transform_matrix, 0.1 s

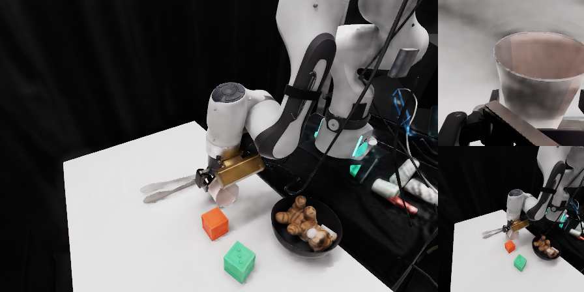R 439 -89 45, -1 -23 -97, 100 1 -2, 83. Camera 690 363 556, -41 -71 -57, -86 51 -3
matrix: -0.017 1.000 -0.012 0.439 0.974 0.014 -0.227 -0.089 -0.227 -0.015 -0.974 0.045; gripper: 0.083

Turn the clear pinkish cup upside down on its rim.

matrix: -0.007 1.000 0.001 0.440 1.000 0.007 0.012 -0.087 0.012 0.001 -1.000 0.048
